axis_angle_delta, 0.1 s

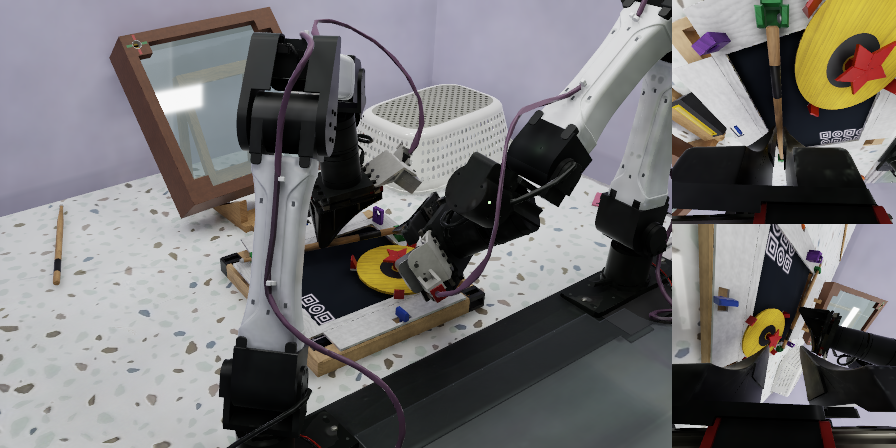R 149 -10 102, 69 41 -59, 52 30 80, 50. L 292 28 60, -2 -13 -99, -96 27 -2, 9. Camera -515 570 654, 71 -49 -51, -57 -82 0

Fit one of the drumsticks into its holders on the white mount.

right position: 0.0 0.0 0.0; gripper: 5.0
left position: -0.1 -0.7 -0.9; rotation: 0.57 0.80 0.19 1.4; gripper: 0.0
